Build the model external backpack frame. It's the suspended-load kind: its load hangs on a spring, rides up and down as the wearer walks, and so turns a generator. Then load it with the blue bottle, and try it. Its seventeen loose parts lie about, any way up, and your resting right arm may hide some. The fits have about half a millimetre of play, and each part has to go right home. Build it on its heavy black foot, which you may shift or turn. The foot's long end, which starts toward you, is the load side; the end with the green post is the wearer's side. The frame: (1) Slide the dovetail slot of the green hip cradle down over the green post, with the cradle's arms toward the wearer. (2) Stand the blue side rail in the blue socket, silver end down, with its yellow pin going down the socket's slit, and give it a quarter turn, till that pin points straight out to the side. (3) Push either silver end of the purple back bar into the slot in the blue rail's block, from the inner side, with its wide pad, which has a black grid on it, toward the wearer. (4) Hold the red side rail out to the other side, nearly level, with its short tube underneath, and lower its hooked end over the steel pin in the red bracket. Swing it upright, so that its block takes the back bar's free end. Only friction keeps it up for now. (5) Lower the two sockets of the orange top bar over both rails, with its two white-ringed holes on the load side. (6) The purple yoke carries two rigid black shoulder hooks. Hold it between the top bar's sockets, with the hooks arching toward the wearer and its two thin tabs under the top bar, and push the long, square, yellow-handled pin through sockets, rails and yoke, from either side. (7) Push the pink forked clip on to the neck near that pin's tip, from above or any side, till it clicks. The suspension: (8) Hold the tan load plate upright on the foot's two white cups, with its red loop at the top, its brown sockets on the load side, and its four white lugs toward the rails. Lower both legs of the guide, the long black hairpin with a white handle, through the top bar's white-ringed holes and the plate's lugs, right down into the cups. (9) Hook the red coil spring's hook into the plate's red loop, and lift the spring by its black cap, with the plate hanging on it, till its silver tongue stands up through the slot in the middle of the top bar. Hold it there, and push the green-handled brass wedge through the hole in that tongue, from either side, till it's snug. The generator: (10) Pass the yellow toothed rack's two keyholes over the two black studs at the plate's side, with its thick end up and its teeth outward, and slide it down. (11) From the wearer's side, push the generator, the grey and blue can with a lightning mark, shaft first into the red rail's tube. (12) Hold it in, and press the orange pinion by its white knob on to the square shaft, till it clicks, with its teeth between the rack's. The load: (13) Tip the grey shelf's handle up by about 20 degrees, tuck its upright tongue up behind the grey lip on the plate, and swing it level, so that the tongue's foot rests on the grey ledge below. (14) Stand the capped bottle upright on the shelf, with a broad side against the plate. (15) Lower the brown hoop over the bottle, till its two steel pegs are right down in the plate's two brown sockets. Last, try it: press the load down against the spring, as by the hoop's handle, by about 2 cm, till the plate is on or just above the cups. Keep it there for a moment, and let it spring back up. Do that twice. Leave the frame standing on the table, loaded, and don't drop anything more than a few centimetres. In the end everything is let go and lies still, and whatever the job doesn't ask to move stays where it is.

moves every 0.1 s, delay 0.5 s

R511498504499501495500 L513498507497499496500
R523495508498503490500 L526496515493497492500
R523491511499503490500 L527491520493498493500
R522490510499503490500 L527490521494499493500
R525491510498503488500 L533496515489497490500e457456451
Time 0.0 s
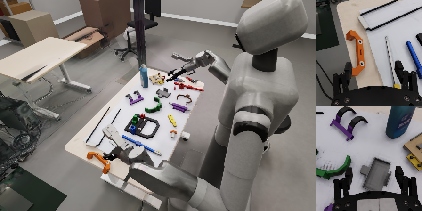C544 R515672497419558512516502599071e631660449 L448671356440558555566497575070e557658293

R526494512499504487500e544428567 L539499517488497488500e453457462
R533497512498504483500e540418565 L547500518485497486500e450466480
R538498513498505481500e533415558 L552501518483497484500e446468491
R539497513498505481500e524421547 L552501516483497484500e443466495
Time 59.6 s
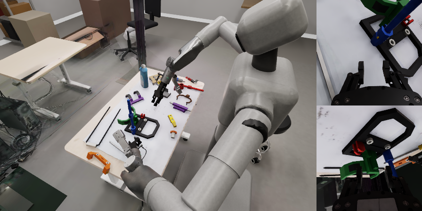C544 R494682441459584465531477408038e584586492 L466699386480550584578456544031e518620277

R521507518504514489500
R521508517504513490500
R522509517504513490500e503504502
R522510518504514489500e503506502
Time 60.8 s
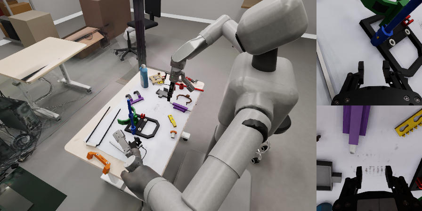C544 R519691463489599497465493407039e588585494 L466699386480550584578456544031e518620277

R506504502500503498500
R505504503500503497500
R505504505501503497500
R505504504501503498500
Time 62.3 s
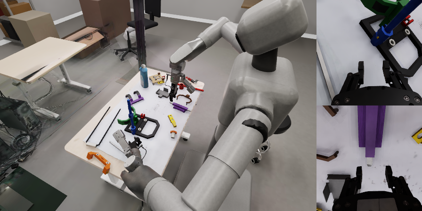C544 R524696468498600501452500413039e587588494 L466699386480550584578456544031e518620277

R501511499e499511500
R501509499e500510500
R500507499
R499506499
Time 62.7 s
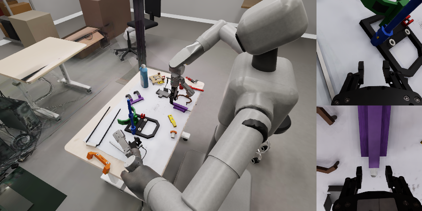C544 R526703469500600500448500414039e585591493 L466699386480550584578456544031e518620277

R499506499
R499507498
R499505499
R499502499500500500461
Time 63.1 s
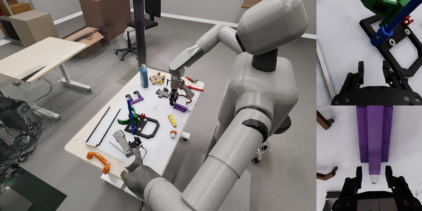C544 R526707469501600500448501415039e585594493 L466699386480550584578456544031e518620277

R499500499500500500461
R499500498500500500474
R499500499500500500483
R499500499500499500483
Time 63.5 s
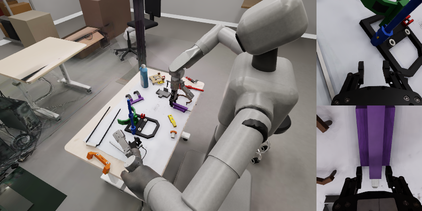C544 R526709469501600500447500415039e584596493 L466699386480550584578456544031e518620277

R499500499500499500483
hold
hold
hold
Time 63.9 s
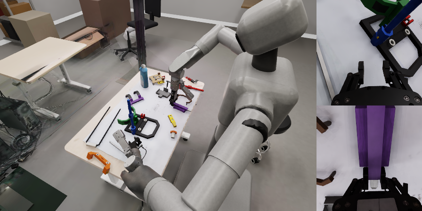C544 R526709469501600500447501415018e584596493 L466699386480550584578456544031e518620277

hold
R500487499 L505495505501504507500
R500474500 L511491510501509513500
R494466497498501503490 L514490511501510514500
R489464493496501506490 L512490509501509514500
R491472493496501505490 L507493506501506510500
R489473492495502507490 L507494506501505509505
R486471488493502509490 L508492507501507511505
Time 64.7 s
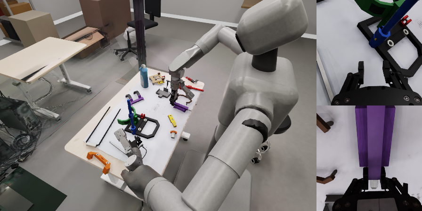C544 R527707469502600500448501415018e585594493 L467697388480548586583461541031e518620277

R486471488493502509490e520500505 L508492508501507510500
R486471488493502509490e519502505 L507492508501506510500
R486470486492502510490 L509491509501507512500
R487473487493502509490 L509492508501507510500
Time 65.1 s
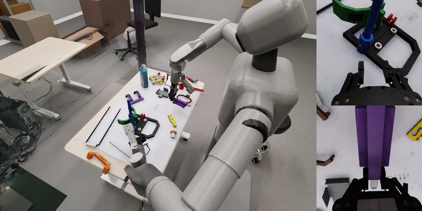C544 R523695466495600495446494416018e590590495 L472694391482543588593477530031e518620277

R486471488494502509490 L508492508501506510500
R485469486493502510490 L509491509501507512500
R486471488493502509490 L510491509501507510500
R487471488493502509490 L509492509501507510506
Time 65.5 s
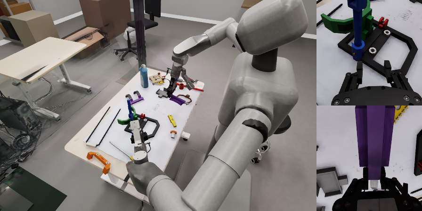C544 R518683461483597486446479419018e597589497 L475691394485540590598492520035e517619277

R485468487493502510490 L509491510501507511506
R486471488494502509490 L508492509501506510500
R493484494497501505490 L510490510502508512500e501504501
R498495498e503505501 L512489512502510515500e501505502
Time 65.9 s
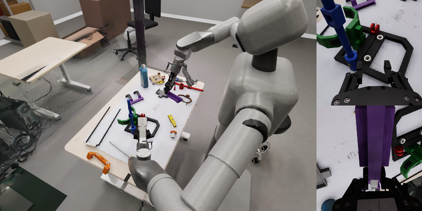C544 R512672456470593477447464423018e603588498 L479688398488537592599507510035e517619278

R500498499e502505501 L513488513502510515500
L513487513502510515500
L512486513502510516505
L513487513502510516505
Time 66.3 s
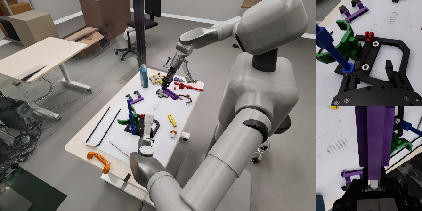C544 R507662451459586470450452428018e606587498 L482685401491535593597523500040e516619278

L513488513502510516500
L513488513502510516500
L513487513502510515500
L514487514502511515500
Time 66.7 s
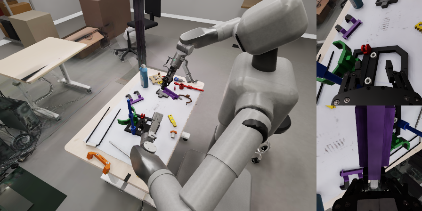C544 R507661451459586470450451428018e607588498 L487681406498532595588545487041e516621279

L513487513501511516500
L513487513501510516500
L513487513502510516500
L513487513502510516500
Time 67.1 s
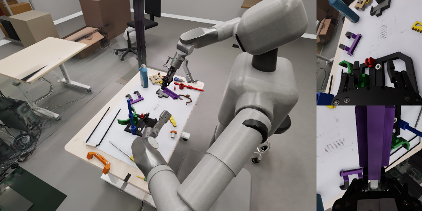C544 R507661451458586470451451428018e607589498 L492677411504531595572564476045e515621281

L514487513502511516500
L514487513502511516500e496504508
L513487513502511515500e496504508
L513487513502510515500
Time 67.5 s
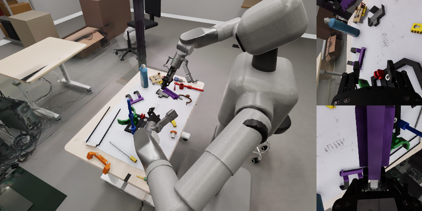C544 R507661451458586470451451428018e607589498 L498672416512532594551579467045e512620284

L513487513502510516500
L513486513502510516500
L513487513501511516500
L514487513501511516500
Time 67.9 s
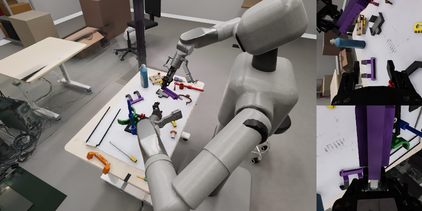C544 R507661451458586470451451428018e607589498 L503668421518534592525589462045e510621287

L512487512502510515500
L511490510502509512500
L509492508501507510500
L506495505500504505500
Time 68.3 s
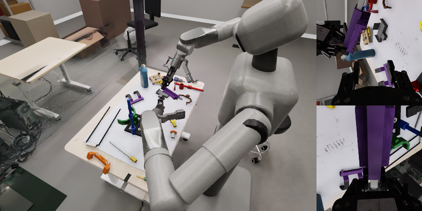C544 R507661451458586470451451428018e607589498 L508664426524537590498593462045e508621290

L505496504500503504500
L504497503500503505500
L505496504501504506500
L505496504501504506500
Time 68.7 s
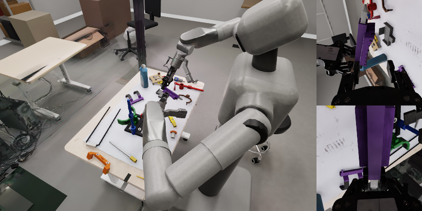C544 R507661451458586470451451428018e607589498 L512660430527541587475591466045e505620294

L506496504500504505500
L506496504500504505500
L503498502500502503500
hold
